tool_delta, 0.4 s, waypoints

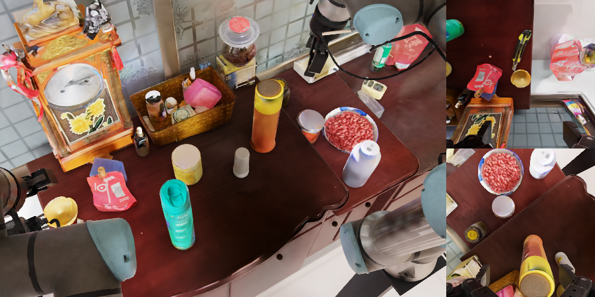R 213 782 760, -14 99 8, -14 6 -99, 87. L -366 692 344, -23 88 41, -88 0 -48, 88. Camera 1118, 0 84 54, 100 0 0

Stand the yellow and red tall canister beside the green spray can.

R427533566489515444500 L499501499500500500499
